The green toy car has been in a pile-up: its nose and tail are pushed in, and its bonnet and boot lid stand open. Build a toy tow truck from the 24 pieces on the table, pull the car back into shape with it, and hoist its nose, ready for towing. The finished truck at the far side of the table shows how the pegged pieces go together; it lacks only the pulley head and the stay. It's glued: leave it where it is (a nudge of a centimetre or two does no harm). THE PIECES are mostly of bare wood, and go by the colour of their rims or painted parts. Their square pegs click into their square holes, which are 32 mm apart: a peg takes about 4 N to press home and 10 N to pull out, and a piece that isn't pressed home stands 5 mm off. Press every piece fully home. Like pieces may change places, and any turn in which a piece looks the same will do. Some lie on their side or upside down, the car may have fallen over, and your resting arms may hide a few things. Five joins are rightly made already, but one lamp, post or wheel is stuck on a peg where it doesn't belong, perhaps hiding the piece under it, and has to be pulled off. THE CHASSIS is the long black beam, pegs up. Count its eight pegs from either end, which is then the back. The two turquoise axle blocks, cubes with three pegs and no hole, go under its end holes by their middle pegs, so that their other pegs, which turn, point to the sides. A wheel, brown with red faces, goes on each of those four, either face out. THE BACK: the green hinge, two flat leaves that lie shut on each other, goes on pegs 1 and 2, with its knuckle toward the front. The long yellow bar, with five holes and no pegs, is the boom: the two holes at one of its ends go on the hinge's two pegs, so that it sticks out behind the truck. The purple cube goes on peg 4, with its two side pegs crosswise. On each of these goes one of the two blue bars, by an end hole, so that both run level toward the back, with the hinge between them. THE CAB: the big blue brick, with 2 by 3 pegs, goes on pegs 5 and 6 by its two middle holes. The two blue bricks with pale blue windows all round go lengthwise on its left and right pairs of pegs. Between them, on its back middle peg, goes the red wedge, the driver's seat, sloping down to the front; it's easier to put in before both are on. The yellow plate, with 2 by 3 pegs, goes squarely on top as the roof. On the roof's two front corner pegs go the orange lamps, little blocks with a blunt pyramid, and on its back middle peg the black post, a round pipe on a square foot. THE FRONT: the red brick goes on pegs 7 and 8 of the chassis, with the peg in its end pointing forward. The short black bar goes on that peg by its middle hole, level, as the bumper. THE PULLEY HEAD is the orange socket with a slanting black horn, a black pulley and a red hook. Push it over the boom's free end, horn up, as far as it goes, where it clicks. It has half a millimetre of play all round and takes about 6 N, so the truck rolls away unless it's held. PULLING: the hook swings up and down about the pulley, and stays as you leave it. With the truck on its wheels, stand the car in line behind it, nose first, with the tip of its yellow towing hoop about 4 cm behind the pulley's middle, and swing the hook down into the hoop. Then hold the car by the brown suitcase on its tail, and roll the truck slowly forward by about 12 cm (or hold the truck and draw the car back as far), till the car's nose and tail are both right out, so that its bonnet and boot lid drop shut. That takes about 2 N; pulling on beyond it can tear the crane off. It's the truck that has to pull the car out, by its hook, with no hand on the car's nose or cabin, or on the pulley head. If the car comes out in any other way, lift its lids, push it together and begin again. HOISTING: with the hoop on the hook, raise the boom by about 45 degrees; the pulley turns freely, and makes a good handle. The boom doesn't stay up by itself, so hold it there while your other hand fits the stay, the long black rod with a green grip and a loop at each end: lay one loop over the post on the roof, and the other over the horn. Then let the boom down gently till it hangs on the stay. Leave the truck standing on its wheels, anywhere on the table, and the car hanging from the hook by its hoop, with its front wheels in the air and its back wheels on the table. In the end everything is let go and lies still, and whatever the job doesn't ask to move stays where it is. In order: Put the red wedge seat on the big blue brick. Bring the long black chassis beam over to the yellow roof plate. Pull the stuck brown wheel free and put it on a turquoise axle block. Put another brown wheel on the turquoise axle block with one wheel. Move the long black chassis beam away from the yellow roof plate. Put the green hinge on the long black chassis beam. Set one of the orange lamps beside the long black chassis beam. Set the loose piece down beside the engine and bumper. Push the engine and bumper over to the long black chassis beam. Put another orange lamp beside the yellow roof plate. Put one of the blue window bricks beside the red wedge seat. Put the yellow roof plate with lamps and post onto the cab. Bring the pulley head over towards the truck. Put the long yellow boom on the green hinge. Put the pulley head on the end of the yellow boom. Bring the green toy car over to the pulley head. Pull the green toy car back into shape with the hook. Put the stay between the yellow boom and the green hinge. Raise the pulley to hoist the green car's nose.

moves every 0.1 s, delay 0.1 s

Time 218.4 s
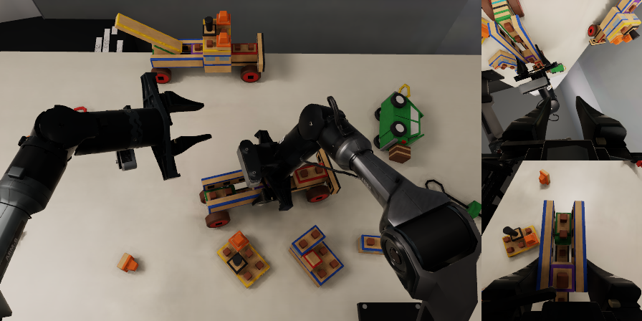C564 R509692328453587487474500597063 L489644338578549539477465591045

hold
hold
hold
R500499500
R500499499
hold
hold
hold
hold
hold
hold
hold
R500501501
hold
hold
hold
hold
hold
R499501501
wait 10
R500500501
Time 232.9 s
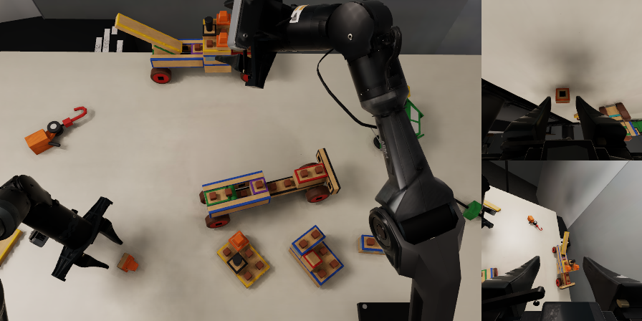C564 R497619366428550547520449584076 L440705298547586480542499591045

R536429502512512514500 L502502498
R536483504501509502500
R530528504493505492500
R520561498487499485500
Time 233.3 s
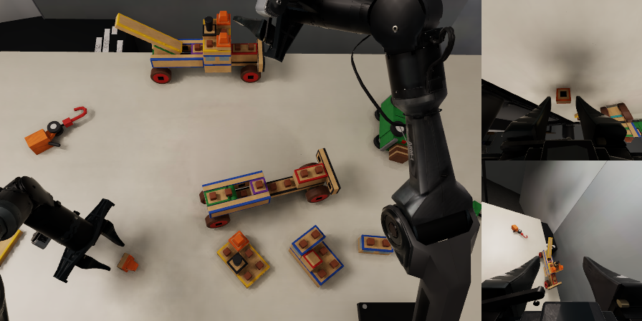C564 R506605367429541558533447578076 L441706297547586479542499591045

R514576494485496483500
R513577485485494484500
R514574476486493485500
R515569468487492487500
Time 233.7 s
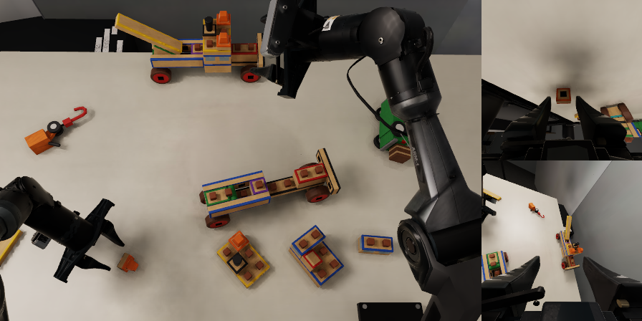C564 R511632363437565543519459589076 L441706297547586479542499591045

R515566464487491488500
R515560461488491490500
R515555460489491491500
R514545462490492493500
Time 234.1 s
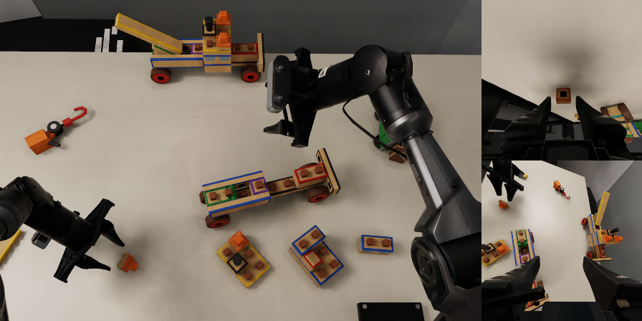C564 R516657349444580522503476597076 L441706297547586479542499591045

R513537465492494494500
R511527472494495496500
R509520477496496497500
R505510488499498498500
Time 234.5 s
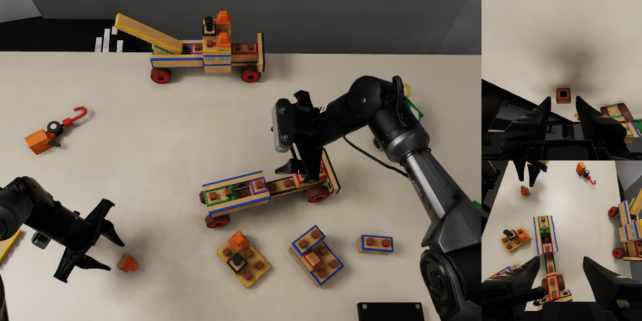C564 R521670336449586507494488599076 L441706297547586479542499591045

R502502496
R501497501
R500496502
R500496502
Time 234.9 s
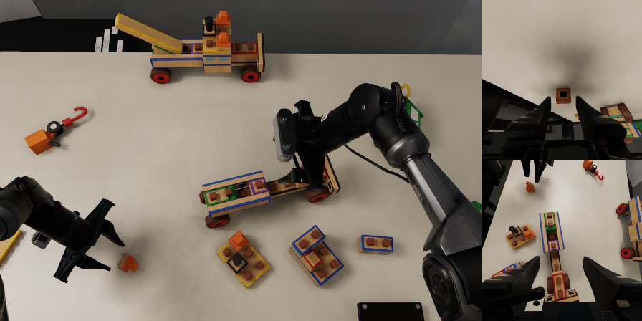C564 R522672334450586505493490599076 L441706297547586479542499591045

R499496502
R499497502
R500498502
hold
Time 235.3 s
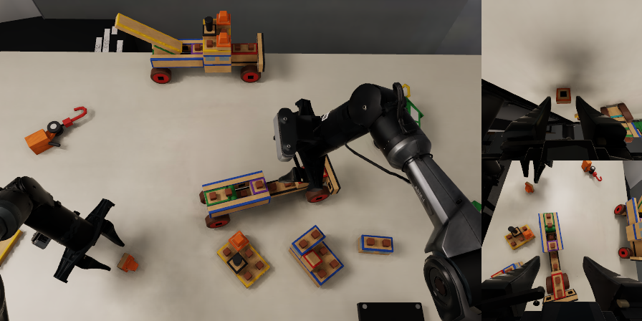C564 R522671334450586506493489599076 L441706297547586479542499591045

hold
hold
L504508498
L508515497
L510519496
